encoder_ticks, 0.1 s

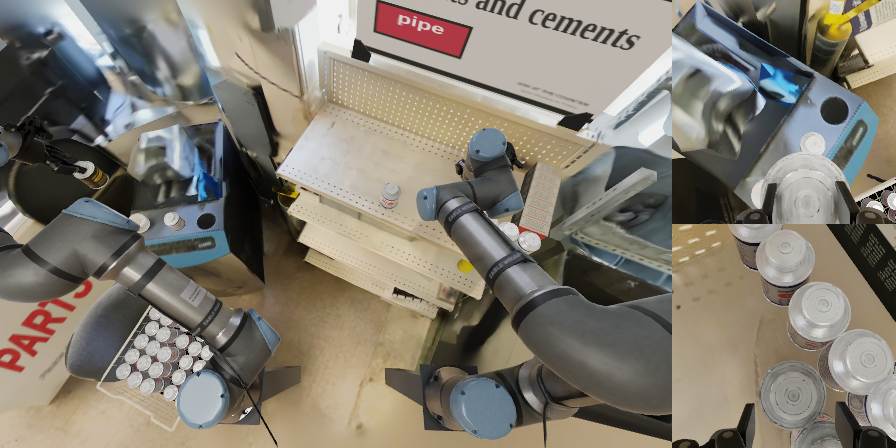R joints -78 -102 -110 -50 72 66, 588 -401 134, 19 -28 -94, -82 -57 0, 59. L joints -34 -143 -36 -95 70 101, 639 859 162, 24 -25 -94, -70 -71 1, 42. Camera 87 -2 979, 40 3 -91, 2 -100 -2
1163,886,796,1478,2866,2795,59,1662,418,1638,970,2849,3200,42

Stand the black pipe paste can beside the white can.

1163,886,796,1478,2866,2795,59,1582,443,1581,1021,2854,3143,2
